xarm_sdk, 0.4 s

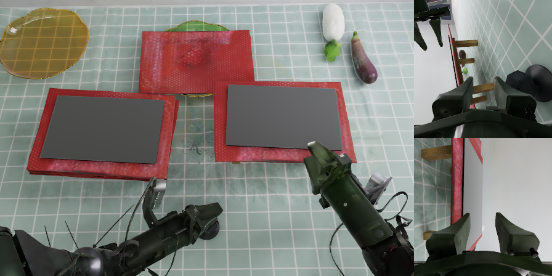R 284 -188 156, 90 38 -22, 23 1 97, 38. L 190 5 81, 52 -79 -34, -19 28 -94, 30. Camera -8 1 813, 45 2 -89, 1 -100 -2
right.set_servo_cartesian([284.1, -188.0, 155.9, 102.7, -4.8, 112.1])
right.set_gripper_position(322)
left.set_servo_cartesian([190.0, 5.5, 80.8, -109.8, -0.4, -146.5])
left.set_gripper_position(258)

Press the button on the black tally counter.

right.set_servo_cartesian([278.6, -194.1, 149.5, 104.4, -6.9, 113.3])
right.set_gripper_position(325)
left.set_servo_cartesian([188.3, 6.5, 118.8, -109.9, -0.6, -144.1])
left.set_gripper_position(265)
